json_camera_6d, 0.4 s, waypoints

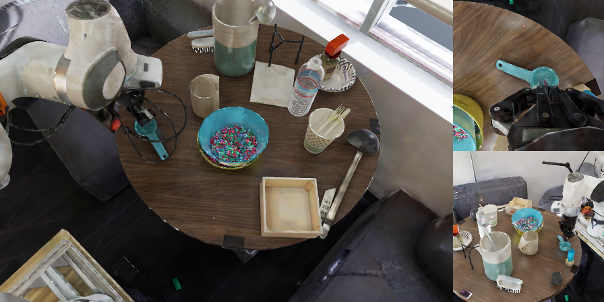R -225 -81 781, -1 44 90, -77 -58 28, 7. Camera 733, 1 -44 -90
{"arm": {"position": [-0.225, -0.081, 0.781], "rotation": [-0.643, 0.686, -0.339, -0.766, -0.581, 0.277], "gripper": 0.007}}

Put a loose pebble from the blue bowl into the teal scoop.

{"arm": {"position": [-0.223, -0.074, 0.805], "rotation": [-0.643, 0.685, -0.343, -0.766, -0.579, 0.278], "gripper": 0.000}}
